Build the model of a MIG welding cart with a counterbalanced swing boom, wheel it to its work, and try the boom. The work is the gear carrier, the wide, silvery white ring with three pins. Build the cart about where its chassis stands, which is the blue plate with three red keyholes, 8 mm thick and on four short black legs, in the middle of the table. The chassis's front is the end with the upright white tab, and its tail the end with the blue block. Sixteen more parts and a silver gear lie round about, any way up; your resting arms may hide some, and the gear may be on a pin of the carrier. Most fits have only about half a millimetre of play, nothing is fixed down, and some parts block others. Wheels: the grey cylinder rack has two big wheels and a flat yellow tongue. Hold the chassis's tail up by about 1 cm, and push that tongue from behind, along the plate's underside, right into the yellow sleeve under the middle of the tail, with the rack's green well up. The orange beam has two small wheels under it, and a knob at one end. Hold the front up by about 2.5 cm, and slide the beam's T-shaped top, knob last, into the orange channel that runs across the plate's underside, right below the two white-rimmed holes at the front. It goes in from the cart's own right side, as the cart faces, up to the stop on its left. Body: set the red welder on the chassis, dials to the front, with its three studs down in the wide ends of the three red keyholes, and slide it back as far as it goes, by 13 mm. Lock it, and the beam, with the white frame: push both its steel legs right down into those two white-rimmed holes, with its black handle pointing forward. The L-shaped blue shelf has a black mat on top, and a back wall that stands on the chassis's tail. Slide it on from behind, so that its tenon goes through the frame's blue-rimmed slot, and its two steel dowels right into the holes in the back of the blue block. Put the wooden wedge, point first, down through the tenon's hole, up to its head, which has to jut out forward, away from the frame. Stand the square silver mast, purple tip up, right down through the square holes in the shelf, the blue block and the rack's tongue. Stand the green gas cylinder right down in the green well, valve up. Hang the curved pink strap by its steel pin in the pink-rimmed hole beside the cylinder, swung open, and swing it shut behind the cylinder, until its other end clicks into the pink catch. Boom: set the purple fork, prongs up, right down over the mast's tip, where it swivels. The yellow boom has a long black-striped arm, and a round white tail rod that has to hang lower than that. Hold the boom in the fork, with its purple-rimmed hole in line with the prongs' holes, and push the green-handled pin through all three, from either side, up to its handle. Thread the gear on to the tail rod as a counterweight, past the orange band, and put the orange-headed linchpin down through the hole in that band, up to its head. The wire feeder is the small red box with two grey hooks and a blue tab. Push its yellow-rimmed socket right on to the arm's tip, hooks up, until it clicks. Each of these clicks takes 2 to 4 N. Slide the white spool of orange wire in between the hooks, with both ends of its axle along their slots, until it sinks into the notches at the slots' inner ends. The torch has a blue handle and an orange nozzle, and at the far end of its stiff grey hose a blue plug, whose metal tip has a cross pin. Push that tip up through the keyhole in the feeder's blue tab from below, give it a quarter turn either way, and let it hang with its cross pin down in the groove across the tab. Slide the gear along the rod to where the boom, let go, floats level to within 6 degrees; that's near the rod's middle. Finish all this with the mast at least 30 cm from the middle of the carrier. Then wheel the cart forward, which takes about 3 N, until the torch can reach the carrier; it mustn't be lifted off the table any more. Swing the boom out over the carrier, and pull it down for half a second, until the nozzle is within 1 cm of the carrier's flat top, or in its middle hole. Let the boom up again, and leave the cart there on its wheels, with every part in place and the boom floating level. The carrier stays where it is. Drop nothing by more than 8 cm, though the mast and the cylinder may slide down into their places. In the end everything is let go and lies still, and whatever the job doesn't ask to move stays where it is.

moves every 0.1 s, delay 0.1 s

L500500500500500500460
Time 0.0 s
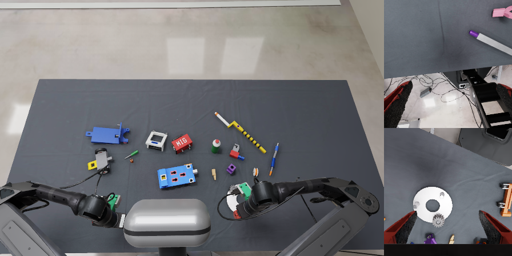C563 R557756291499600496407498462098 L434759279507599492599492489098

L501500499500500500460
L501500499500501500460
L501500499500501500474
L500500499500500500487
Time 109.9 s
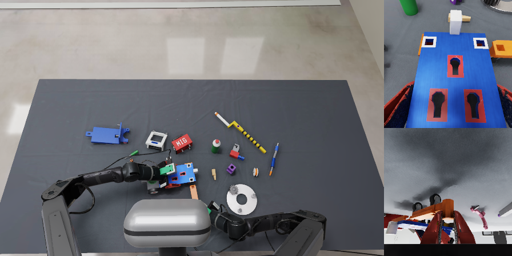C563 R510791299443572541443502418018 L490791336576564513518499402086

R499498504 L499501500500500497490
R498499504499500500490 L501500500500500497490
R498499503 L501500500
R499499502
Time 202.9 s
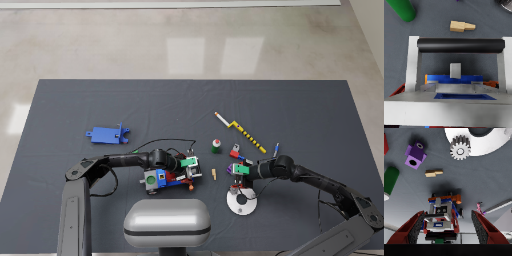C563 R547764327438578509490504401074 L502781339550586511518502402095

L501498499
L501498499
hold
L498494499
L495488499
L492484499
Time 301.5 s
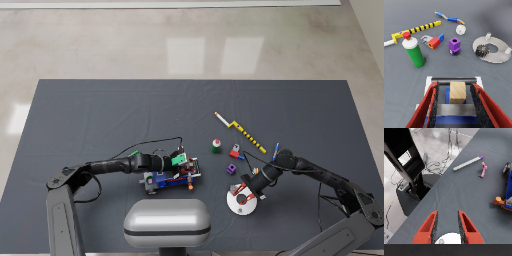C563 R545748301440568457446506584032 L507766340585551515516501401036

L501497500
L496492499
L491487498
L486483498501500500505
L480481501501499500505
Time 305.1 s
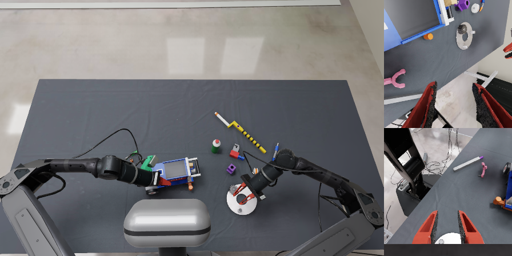C563 R545748301440568457446506584032 L481742312569573497572432486041

hold
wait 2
L498503500498499501500
L496509498495496502500
L493519495490491503500
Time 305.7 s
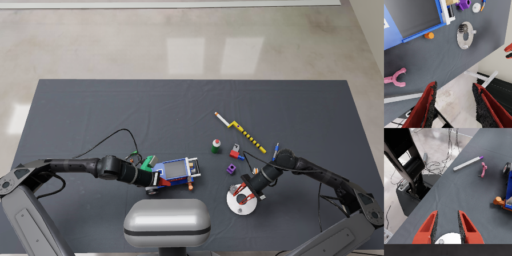C563 R545748301440568457446506584032 L480742312568573497573432488041

L489530491485487505500
L486539486481484506500
L483544482478482507500
L481548477476480509500
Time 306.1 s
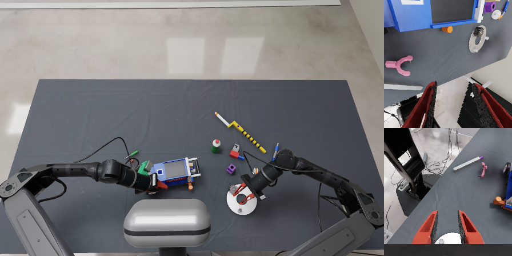C563 R545748301440568457446506584032 L476753309563577494577438517041

L480550474475478510500
L480550469476477511500
L479549466476477511500
L479545464477479511500
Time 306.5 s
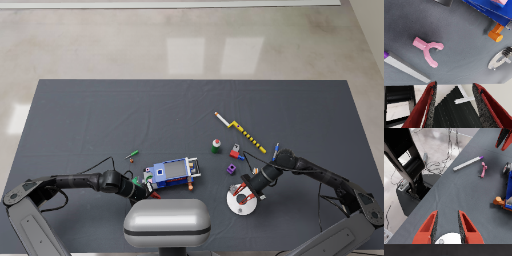C563 R545748301440568457446506584032 L468771300555583488571462559041

L480541465479480511500
L482535467482482510500
L486529470485486509500
L489522476489489507500
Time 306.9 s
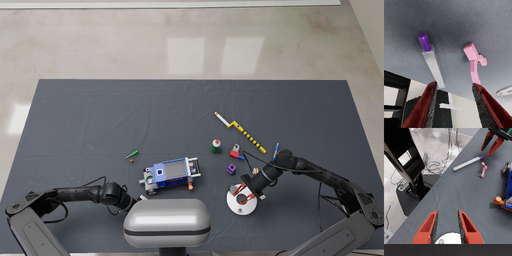C563 R545748301440568457446506584032 L461785288547586479555490583041

L494513484494494504500
L497506491497498501500
L499502496
hold
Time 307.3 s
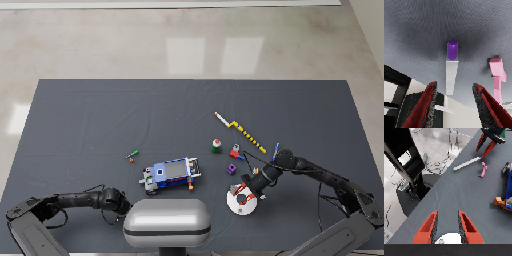C563 R545748301440568457446506584032 L458790283544587477548499588041

hold
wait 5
L502506499
L505511497
L507513495
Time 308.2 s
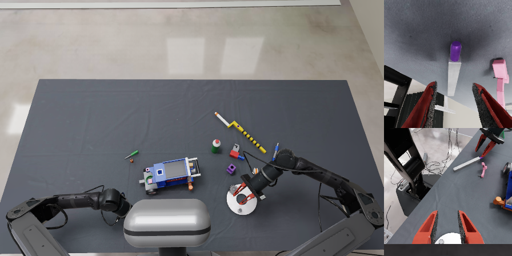C563 R545748301440568457446506584032 L458791283544587476548499588041

L507510495
L508510495
L509512496
L510514495
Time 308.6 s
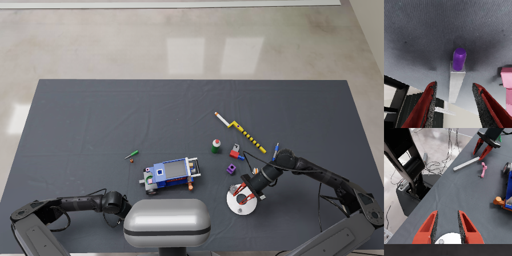C563 R545748301440568457446506584032 L459795281544587477548499588041

L509511496
L507507496
L506505498
L504503499
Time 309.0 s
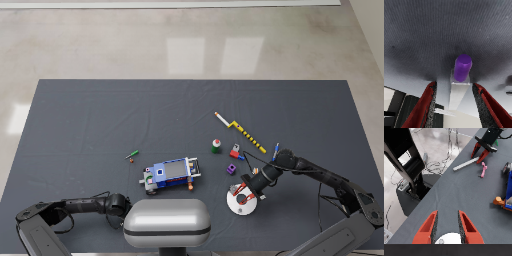C563 R545748301440568457446506584032 L461799280544587476548500588041

L503501500
L503500500500500500460
L503500500500500500460
L503500500500500500472
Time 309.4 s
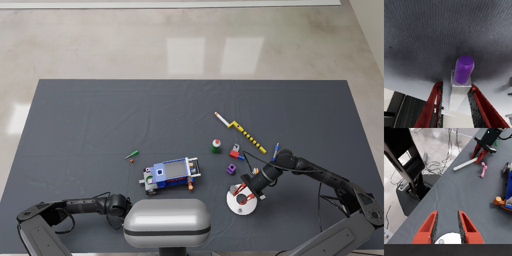C563 R545748301440568457446506584032 L462800280544587476548500588022

L502500500500500500485
L501500500500500500485
L501500500500500500485
L500496500
L500491500
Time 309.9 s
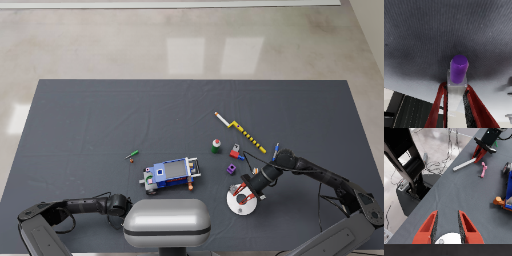C563 R545748301440568457446506584032 L462800280544587476548500588016

L500481500
L500472500
L499466502
L498465504
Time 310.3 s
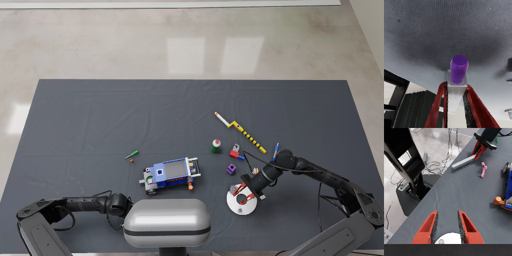C563 R545748301440568457446506584032 L463793279544586475548501588016

L497477504
L498490504
L497497502
L498498500
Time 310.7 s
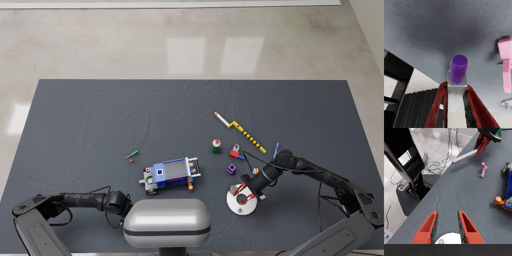C563 R545748301440568457446506584032 L463786280544587476548500588016

L498498500
L498498500
L499498501
hold
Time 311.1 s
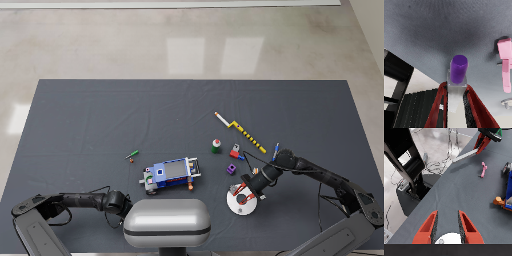C563 R545748301440568457446506584032 L463786280544587476548500588016

hold
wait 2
L500492503503503500490
L501483506506506499490
L502475511511510498490
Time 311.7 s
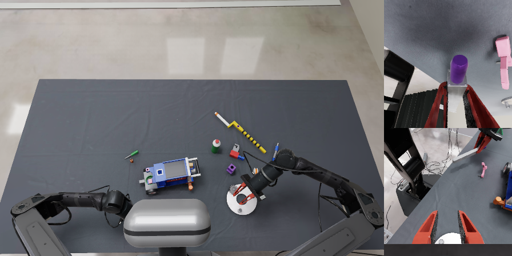C563 R545748301440568457446506584032 L463784280543587477550498587016

L502471515514513498490
L502471516516514498490
L503472517516514497490
L503474517516514497490
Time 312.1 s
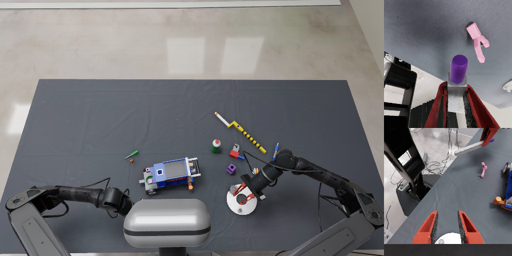C563 R545748301440568457446506584032 L463774285543589485563483576016

L504475517516514497490
L504476516515514497490
L505477517515514497490
L505477517516514497490
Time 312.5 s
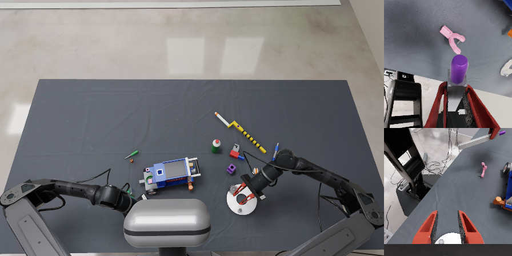C563 R545748301440568457446506584032 L463765291544590495575467557016

L505478516516514497490
L504479516515513497490
L504480517515513498490
L503481517516513498490
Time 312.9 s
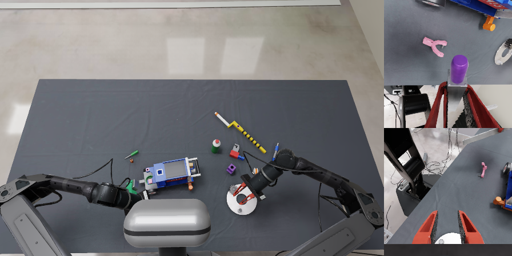C563 R545748301440568457446506584032 L465757296546589503583455533016

L504481517516513497490
L503482516515513497490
L502483517515513497490
L502483518515512497490
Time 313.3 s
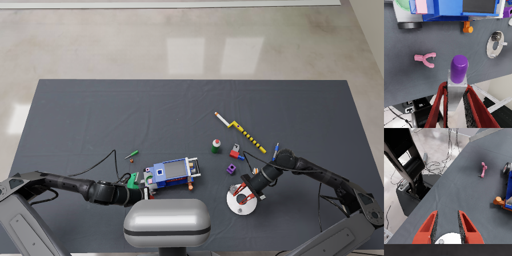C563 R545748301440568457446506584032 L466750301551585511585448506016

L502484519515512497490
L502485519515512497490
L502486519515511497490
L501486519515511497490
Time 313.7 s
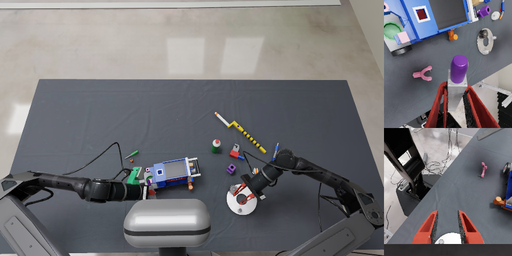C563 R545748301440568457446506584032 L468744306557580517582447479016

L501487519515512497490
L501487520514512497490
L501488519514511497490
L501489519514511497490
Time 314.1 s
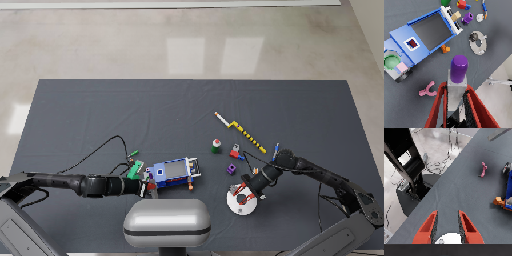C563 R545748301440568457446506584032 L469740311563575521574450455016

L501490518514512497490
L501491518514511497490
L501492518513510497490
L500495512508506498490
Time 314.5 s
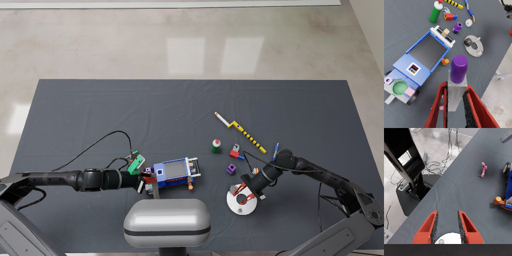C563 R545748301440568457446506584032 L470735318570567523560460431016

L500497512508506498490
L502496513511509498490
L501497512508506498490
L501498511507506498490
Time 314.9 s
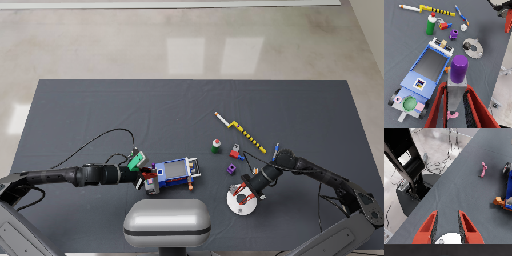C563 R545748301440568457446506584032 L470733322575562523551469420016

L501498511508508498490
L501498513508507498490
L500499509505503499490
L501500508505503499490
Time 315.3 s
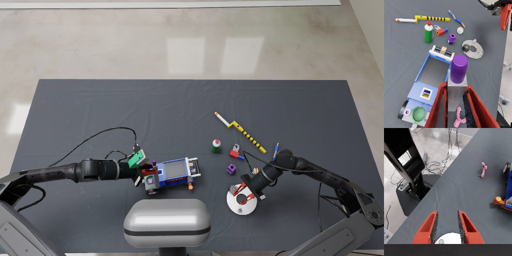C563 R545748301440568457446506584032 L471733324578559521542476412016

L502499508506506498490
L501500509506506498490
L501500509506505498490
L501500507504503499490
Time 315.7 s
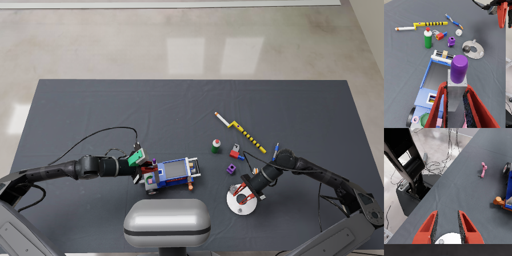C563 R545748301440568457446506584032 L471732327580556520534484407016

L501501507503502499490
L502501506504503499490
L502501506504504499490
L502501505504504499490
